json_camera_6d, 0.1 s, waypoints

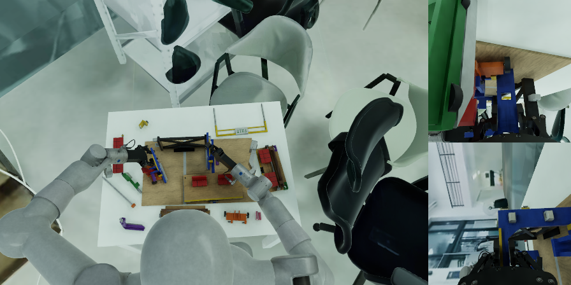R -19 16 1258, -74 -62 27, 0 40 92, 13. L -251 54 1286, 65 3 76, -40 -83 38, 28. Camera 1278, -1 -40 -92
{"right": {"position": [-0.019, 0.016, 1.258], "rotation": [0.676, -0.675, 0.296, 0.002, 0.403, 0.915], "gripper": 0.013}, "left": {"position": [-0.251, 0.054, 1.286], "rotation": [-0.644, 0.551, 0.531, -0.404, -0.834, 0.376], "gripper": 0.028}}

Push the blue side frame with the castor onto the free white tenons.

{"right": {"position": [-0.020, 0.016, 1.258], "rotation": [0.677, -0.674, 0.296, 0.002, 0.403, 0.915], "gripper": 0.000}, "left": {"position": [-0.252, 0.054, 1.285], "rotation": [-0.639, 0.554, 0.534, -0.414, -0.832, 0.369], "gripper": 0.041}}
